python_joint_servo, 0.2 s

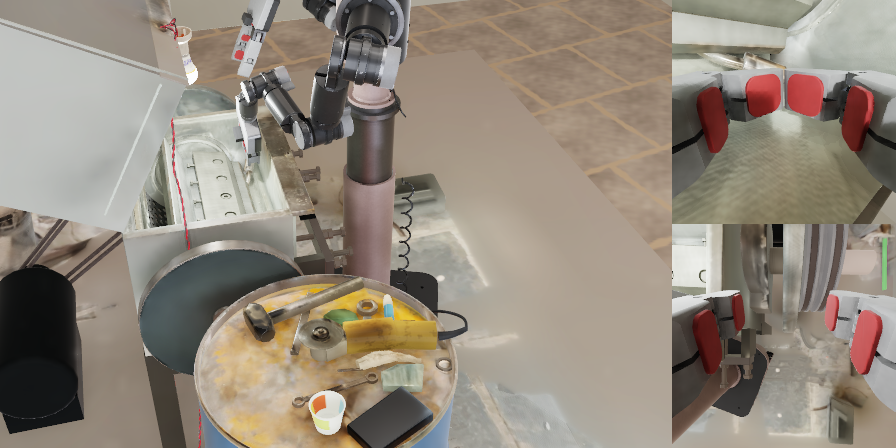R joints -64 97 -142 134 6 -135 -144, 427 -254 171, 38 15 -92, 35 -94 -1, 90. L joints -100 -111 146 -75 -7 64 -79, 378 -71 -27, 15 -56 -82, 31 -76 57, 0. Torso joints 206. Base. Head 24 60. Camera -114 2079 1378, 8 -79 -61, -99 -10 0
right.servo_j([-1.109, 1.691, -2.475, 2.331, 0.105, -2.352, -2.505])
right.gripper.move(0.090)
left.servo_j([-1.738, -1.935, 2.552, -1.306, -0.130, 1.112, -1.385])
left.gripper.move(0.000)
torso.move(0.206)
base.move(0.000, 0.000, 0.000)
head.move(0.418, 1.046)

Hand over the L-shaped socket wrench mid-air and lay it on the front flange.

left.servo_j([-1.738, -1.935, 2.550, -1.296, -0.132, 1.104, -1.384])
